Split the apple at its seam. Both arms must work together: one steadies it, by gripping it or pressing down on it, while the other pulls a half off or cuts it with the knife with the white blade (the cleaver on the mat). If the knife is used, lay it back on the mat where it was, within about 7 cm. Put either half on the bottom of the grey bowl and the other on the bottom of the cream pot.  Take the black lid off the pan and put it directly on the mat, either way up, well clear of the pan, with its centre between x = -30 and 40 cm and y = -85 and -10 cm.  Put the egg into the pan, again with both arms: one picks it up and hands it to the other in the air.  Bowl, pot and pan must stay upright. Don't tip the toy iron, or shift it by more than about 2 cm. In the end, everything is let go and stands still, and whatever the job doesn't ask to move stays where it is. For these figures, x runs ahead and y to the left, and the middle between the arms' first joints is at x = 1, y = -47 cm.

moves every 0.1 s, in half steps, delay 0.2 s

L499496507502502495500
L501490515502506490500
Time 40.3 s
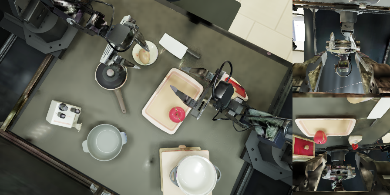C582 R504653303574557465548491587055 L527646288417511554446507416055

L499482523501508481500
L497474529501508477500
L493482522496504468500
L493490513494500463500
L488504495489490458500
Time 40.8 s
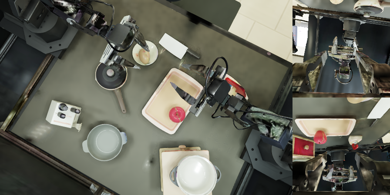C582 R504653303574557465548491587055 L527647292422527557446517418055

L484516479484480457500
L480526459481470456500
L479534448481464456500
L480540438483456459500
L477544428478452464500
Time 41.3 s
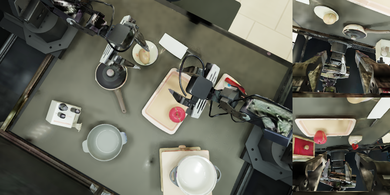C582 R504653303574557465548491587055 L525654285430560539469524408055

L480544420472450469500
L481540415473448471500
L482534416475448479500
L485530417476448485500
L485528433480460493500
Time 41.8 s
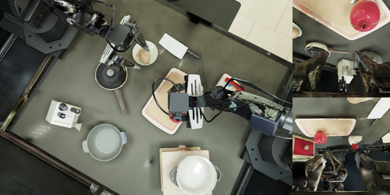C582 R504653303574557465548491587055 L523666268441581501513510401055

L486528453485472497500
L487512475492486502500
L489500488495494503500
L488490495
L489490497
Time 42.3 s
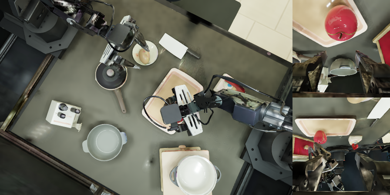C582 R504653303574557465548491587055 L522673259447582481532500405055

L489488497
L490488498
L495490498
L495492498
L496494497
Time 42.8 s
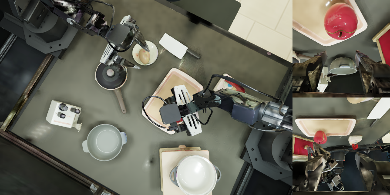C582 R504653303574557465548491587055 L521672259446582481533499405055

L499496498
L498496501
L498496501
hold
hold
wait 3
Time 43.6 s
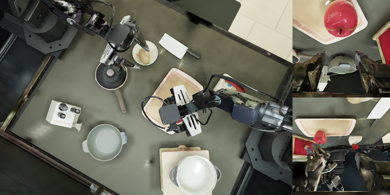C582 R504653303574557465548491587055 L521672259446582480533499406055

L500514500
L499528503
L503546501
L510562497
L516564496497502495500
L520558499497502495500
L521550498497502495500
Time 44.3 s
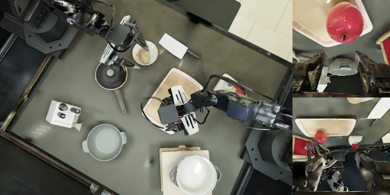C582 R504653303574557465548491587055 L519678259444581481534502406055

L524544498497502495500
L523542501497504495500
L524540503497504495500
L522532504497504495500
L520524503495504496500
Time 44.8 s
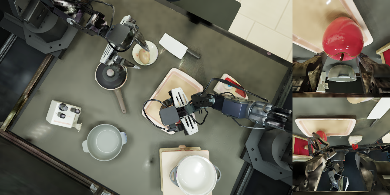C582 R504653303574557465548491587055 L521684259444581481535502406055

L519520501494504494500
L518518499496504493500
L518516499497504495500
L516516500497502495500
L512512501
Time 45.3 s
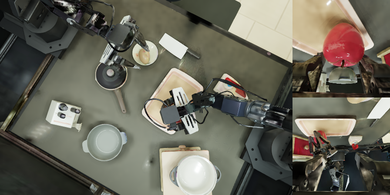C582 R504653303574557465548491587055 L522685259444581481534501406055

L509508500
L504504500
hold
hold
hold
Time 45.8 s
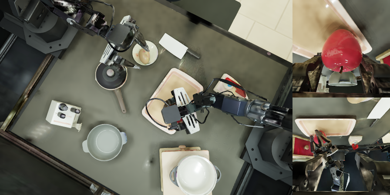C582 R504653303574557465548491587055 L523687260446582481534500406055

hold
R499500498505504497500 L500500500500502500460
R495500496510510493500 L499500498500500500460
R491502491520520487500 L500500500500500500460
R486504487529526482500 L500498500501500502460
R484502483537534476500 L500500500500500500460
R481500481539538472500 L500500500500500500460
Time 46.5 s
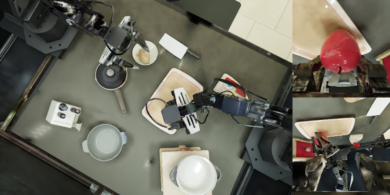C582 R503653302575556463555479581055 L523687259446582481533500406043

R478498480542538468500 L498480501
R478498480542538468500 L497460499
R478498480542536468500 L487438514505508504490
R477498483542536468500 L477426533508516507490
R477498483541536467500 L463434558515530510490
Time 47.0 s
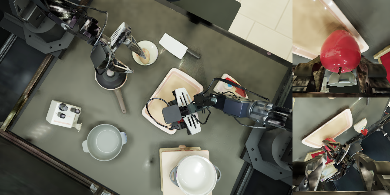C582 R500654298576551459566441547055 L524683259447583481531498405043

R477496483541536467500 L454442575518540513490
R477498483541536467500 L445444588519548519490
R477496483541536467500 L440442591519552524490
R478494485542534464500 L436434589519552531490
R477494483542534464500 L436428584519550535490
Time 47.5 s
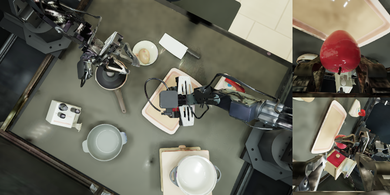C582 R495654294576546454554416505055 L518674275439579508497508400043

R478496485542532464500 L438422579516548539490
R478496485542532464500 L440418578515548544490
R479496486542532464500 L442412570512544548490
R480492484541532462500 L445406563512540552490
R481492485541530462500 L447402553514532556490
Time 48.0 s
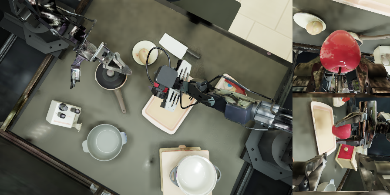C582 R491653291576541449523410462055 L508661293431559542454509411043

R480490484540530460500 L449398545513530559490
R485488485540530460500 L453398534512524561490
R487486484542530459500 L453396527512520564490
R497482486540528460500 L458398515511514567490
R504478486537526462500 L461400507509510568490
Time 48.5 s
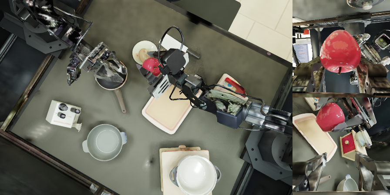C582 R488650287575535444483428433055 L500644304427526563433489426043

R520476491526518472500 L465408494509502568490
R535470497517510482500 L468416483509496568490
R530480500509502491500 L471432472507490564490
R516492500 L476448463507486560490
R508496498 L480466463508484548490
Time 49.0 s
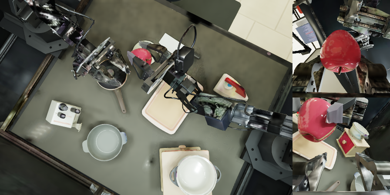C582 R491646286574532441461448424055 L495631305426489567443458430043

R506496499 L485480463506484537490
R506498499 L488484473505488522490
R504498500 L490486481506492511490
L492486486505496504490
L492484486504496503490
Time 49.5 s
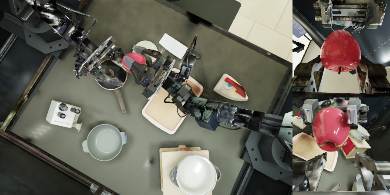C582 R491646285574532441461448424055 L493629301426471561459447426043

L494486489
L494486489
L494486489
L496486493
L497488495
L499486498
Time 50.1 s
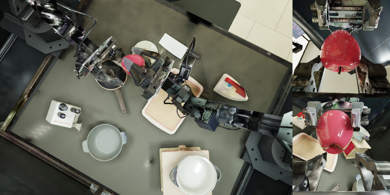C582 R492646286574532441462448424055 L493629300426471560460448425043

L500488500
L500492500
L500494500
hold
hold
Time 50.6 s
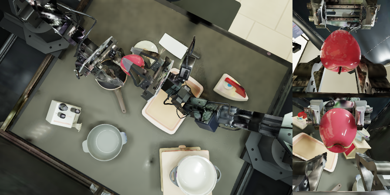C582 R492646286574532441462448424055 L492627300426470560461448424043

hold
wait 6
R508494498
R518490499
R528488501
R532488501
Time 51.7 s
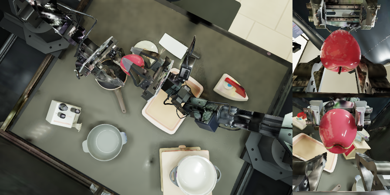C582 R493645285574531441462447424055 L492627300426469560461448424043

R530488500
R526488497
R521488498
R522490499
R516492500
